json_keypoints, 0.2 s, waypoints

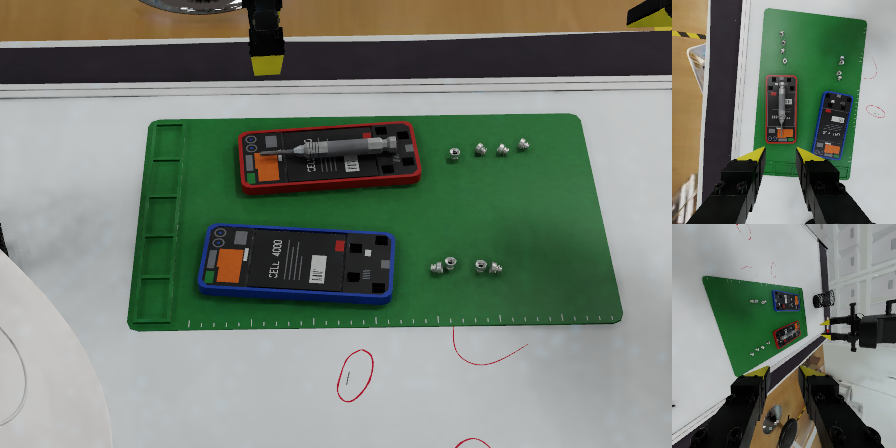R 828 -211 204, 14 71 -69, 18 67 72, 35. L 847 66 151, 0 0 -100, -100 -8 -1, 35. Camera -4 29 846, 68 -1 -73, -2 -100 0
{"right": {"points": [810.8, -296.6, 287.1, 823.1, -229.8, 184.4, 832.8, -193.1, 224.1]}, "left": {"points": [846.2, 65.6, 270.7, 819.3, 64.0, 150.5, 874.2, 68.3, 150.8]}}

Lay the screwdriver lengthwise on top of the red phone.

{"done": true}
